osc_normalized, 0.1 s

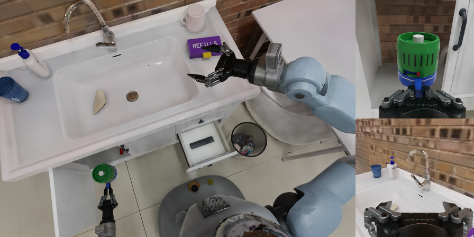R 515 -96 806, 66 66 -34, 71 -71 0, 103. L 306 418 245, 92 -12 -38, -14 -99 0, 14. Camera 201 73 1339, 28 -10 -95, -34 -94 0

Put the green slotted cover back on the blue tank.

[0.000, 0.000, 0.000, 0.000, 0.000, 0.000, -1.00, 0.047, 0.017, -0.071, 0.001, -0.001, 0.019, 1.00]
